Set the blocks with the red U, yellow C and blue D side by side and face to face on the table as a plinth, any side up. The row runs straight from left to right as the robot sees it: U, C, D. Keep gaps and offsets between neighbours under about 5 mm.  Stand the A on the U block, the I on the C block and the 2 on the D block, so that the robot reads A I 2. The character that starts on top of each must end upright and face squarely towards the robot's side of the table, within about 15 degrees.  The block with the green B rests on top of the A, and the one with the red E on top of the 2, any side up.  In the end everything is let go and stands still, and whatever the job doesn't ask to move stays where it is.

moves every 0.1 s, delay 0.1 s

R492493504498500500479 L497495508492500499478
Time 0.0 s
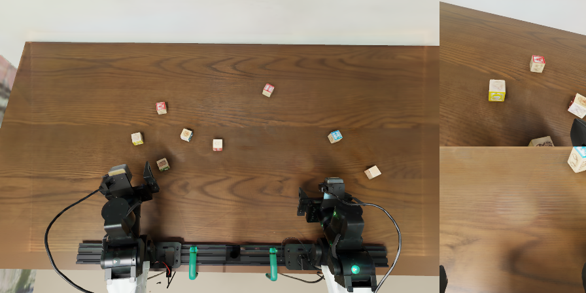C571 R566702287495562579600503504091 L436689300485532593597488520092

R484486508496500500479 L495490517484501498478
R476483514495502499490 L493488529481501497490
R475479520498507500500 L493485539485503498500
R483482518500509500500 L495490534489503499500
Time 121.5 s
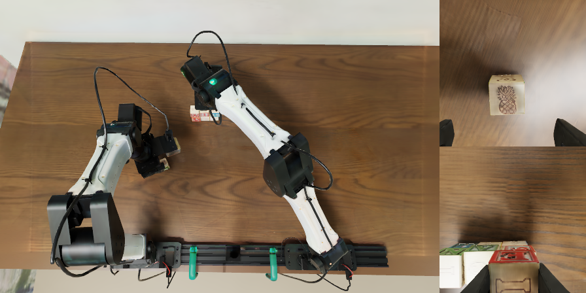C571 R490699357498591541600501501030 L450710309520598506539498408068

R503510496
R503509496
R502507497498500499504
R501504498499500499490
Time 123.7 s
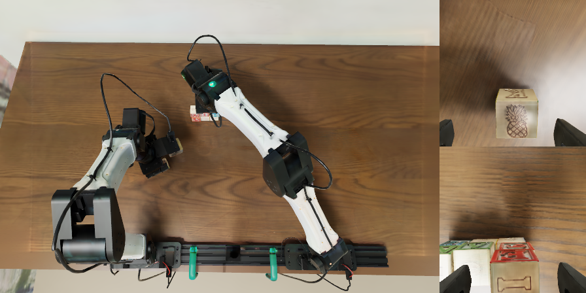C571 R491702356500592539600500501060 L451717311520597511542502409068

R499494502500500500500 L504514495495499500500
R497485505 L503511496496500500500
R497472508502497501500 L503509496496500500500
R500467510502494502500 L503508496496500500500
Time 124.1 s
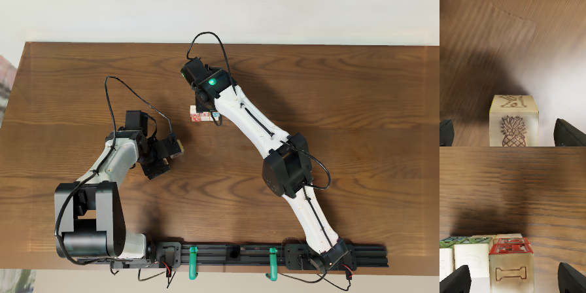C571 R491697356500592539600500501060 L451719311520597511543501410068

R511472498501491500500 L503508496496500500500
R520478489500490500500 L503508496496500500500
R523481483499491500500 L503506497
R528476481501491502500 L502503498499500500479
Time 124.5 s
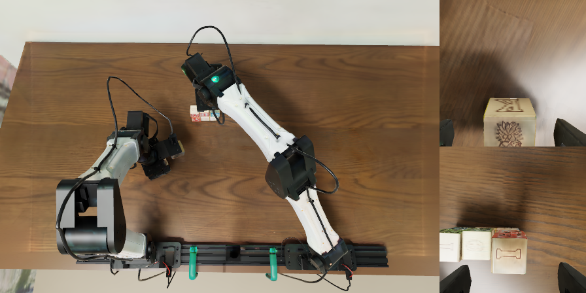C571 R494693352499593537600497509060 L452720310520598508543499410068

R531479479502491503500 L501501499499500501479
R532487475501491502500 L500500500500500501490
R532492473500490501500 L499500500500500501473
R531496471500490501500 L498500500500500501473
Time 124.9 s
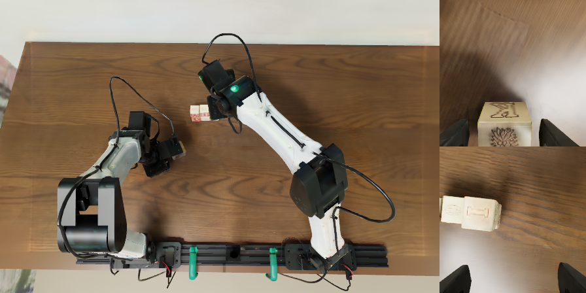C571 R503689344494592539599499517060 L452721310520598507543498410034

R529496472500490501500 L499500500500500501488
R529495472500492501500 L499500500500500500470
R529494471500494502500 L499500500500500500470
R522495478500496502500 L499500500500500500470
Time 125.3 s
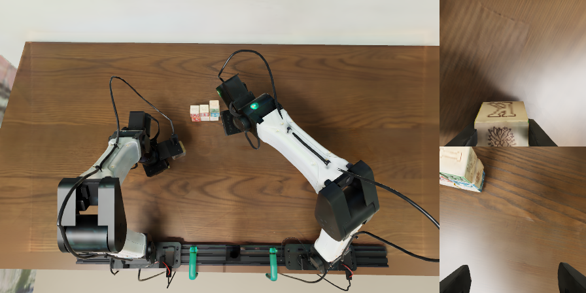C571 R511690335492592538597498524060 L452721310520598507543498410030

R517492485500498502500 L499486506503500501490
R515492489 L499472512506500501490
R515493490 L499465516508500501490
R511493494 L504457526508503500490
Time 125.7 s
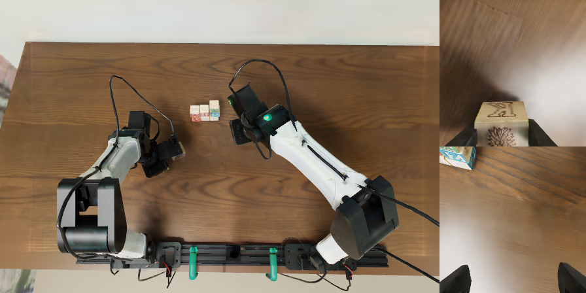C571 R516689328492592538597499525060 L452718309518598506543498410030

R507494498 L509455527505506499490
R505496499 L515459534505507499490
R505497499 L519466538505508499490
R505496500 L520474536503508499490
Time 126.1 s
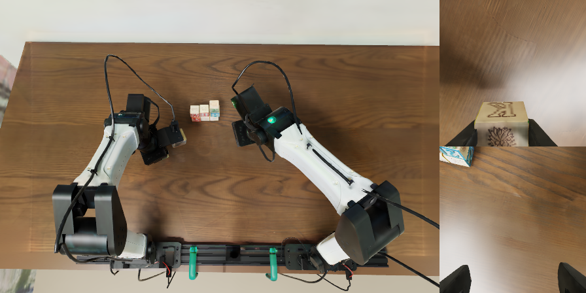C571 R517689328491592538597499525060 L455706318519598508538500408030

R505496500 L521477536503507499490
R503496500 L521478539503507499490
R501498499 L521479537503507499490
L521481538503506499490
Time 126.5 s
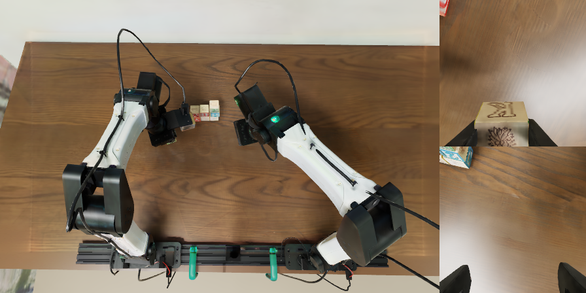C571 R518687328490592538597500526060 L461701327519598506533500405030

L522482539503507499490
L521483538503507499490
L522485538503507499490
L523487538502508499490
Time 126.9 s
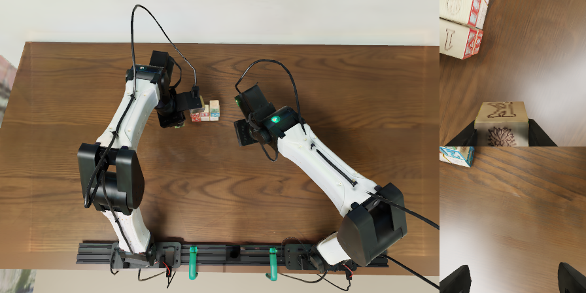C571 R518687328489592538597500526060 L467697339519598505527499404030

L517490528503507499490
L515495522502508499490
L513496519500509499490
L514498522501510499490
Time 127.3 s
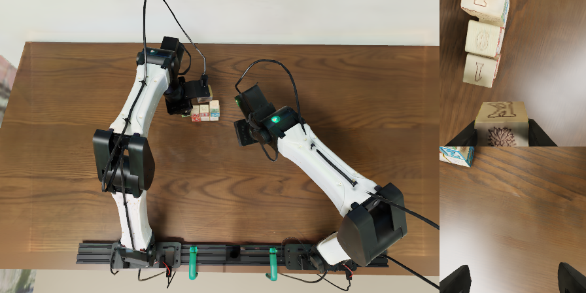C571 R518688328489592538597500526060 L472695347519598502521498402030

L514502520501510498490
L512503515501511498490
L511503513502511498490
L510503510502511498490
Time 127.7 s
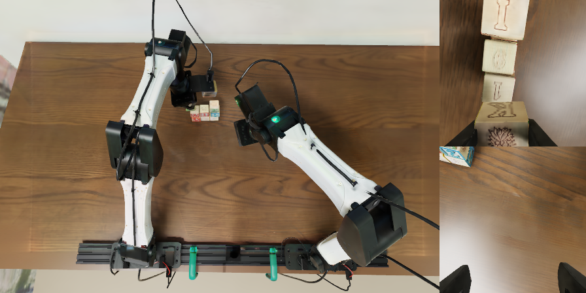C571 R518688328489592538597500526060 L475698352519598499513497401030

L508503507502511498490
L507501505502509497490
L506502504502507497490
L506502504502505497490
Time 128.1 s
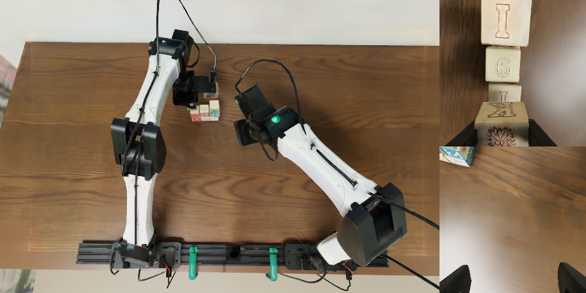C571 R518688328489592538597500526060 L476700353519598498506497400030

L506502503501503497490
L505505502501502497490
L505508501500502498490
L505507498499502498490
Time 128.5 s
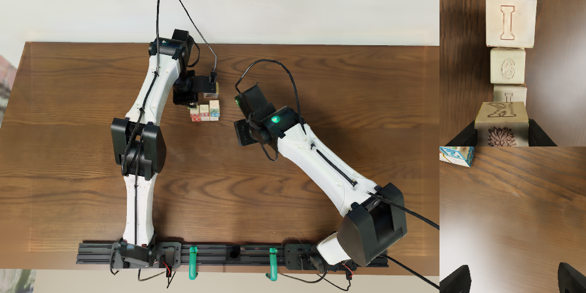C571 R518688328489592538597500526060 L476701354519598499504499400030

L505503499500502498490
L505502499500502498490
L505500499500502498490
L505499500500502498490
